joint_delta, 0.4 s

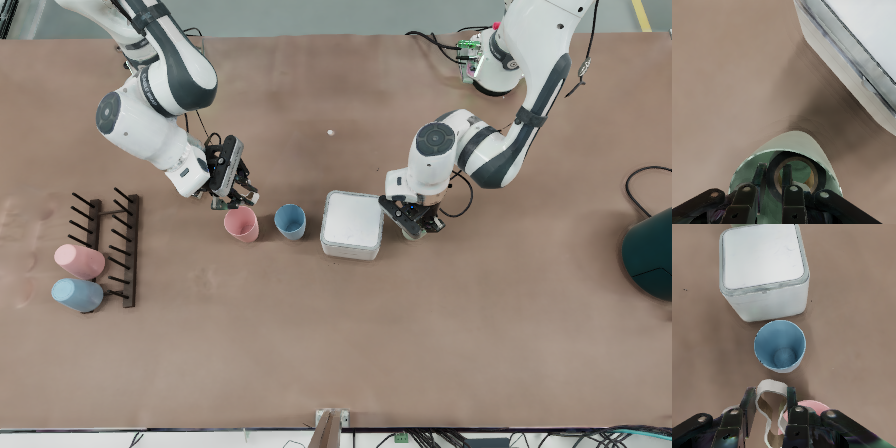R joints 5 7 24 -129 39 147 -77, 488 -183 201, 4 47 -88, 97 -23 -8, 26. L joints -18 25 -15 -119 25 145 -2, 519 233 83, 11 9 -99, -75 -65 -14, 14. Camera 873 34 1054, -35 -1 -94, 0 100 -2

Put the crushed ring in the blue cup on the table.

R493584538570593517346474 L501495499496499496501487
